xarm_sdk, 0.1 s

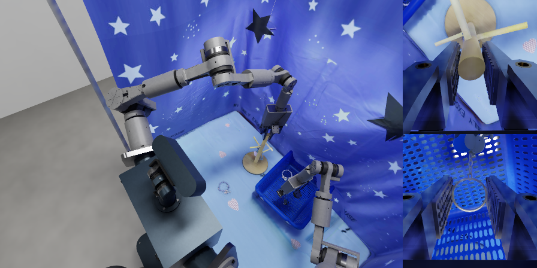R 454 -111 99, 2 9 -100, -99 13 -1, 28. L 501 108 268, 0 1 -100, -84 53 1, 19. Camera -81 -212 1117, 32 48 -82, 83 -56 0
right.set_servo_cartesian([453.7, -111.4, 98.6, -179.3, 5.2, -97.2])
right.set_gripper_position(295)
left.set_servo_cartesian([500.8, 107.8, 267.5, 179.6, 0.3, -122.3])
left.set_gripper_position(196)

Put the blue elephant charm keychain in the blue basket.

right.set_servo_cartesian([451.9, -101.3, 58.7, -180.2, 4.2, -97.1])
right.set_gripper_position(247)
left.set_servo_cartesian([500.6, 108.0, 267.6, 179.6, 0.3, -122.4])
left.set_gripper_position(135)
